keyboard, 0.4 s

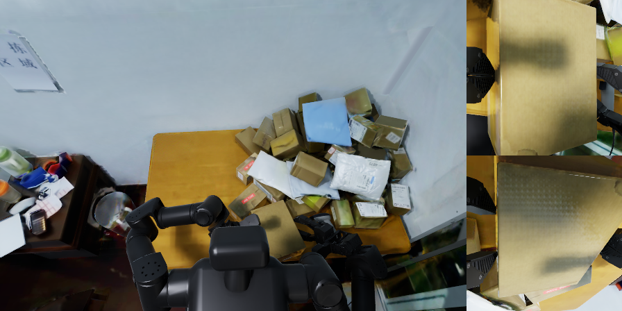R 268 1177 375, -57 67 47, -22 -68 70, 52. L 87 1173 319, 49 86 15, 30 -1 -95, 0. Camera 1278, -1 84 54, 100 1 0

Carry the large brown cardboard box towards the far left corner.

R> a1 r81 w1 x2 L> d1 r81
